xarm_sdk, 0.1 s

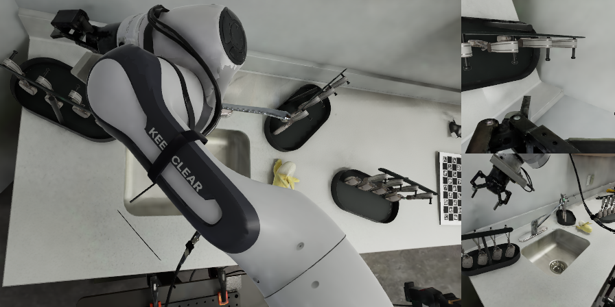R 724 277 441, 24 61 -76, 32 69 65, 88. Camera 441 204 1018, 15 -36 -92, -4 -93 36
arm.set_servo_cartesian([724.0, 276.7, 440.5, 139.3, -1.7, 156.9])
arm.set_gripper_position(848)

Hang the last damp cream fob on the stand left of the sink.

arm.set_servo_cartesian([726.8, 278.1, 440.4, 139.0, -1.9, 156.8])
arm.set_gripper_position(850)
